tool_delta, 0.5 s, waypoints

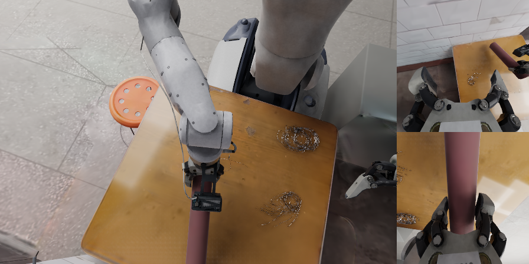R 12 703 153, -2 97 -23, -100 -1 7, 60. L 320 457 31, -39 58 -72, -88 0 48, 126. Camera 816, 0 92 39, 100 0 0

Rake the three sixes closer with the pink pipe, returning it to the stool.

R513500503500500501459
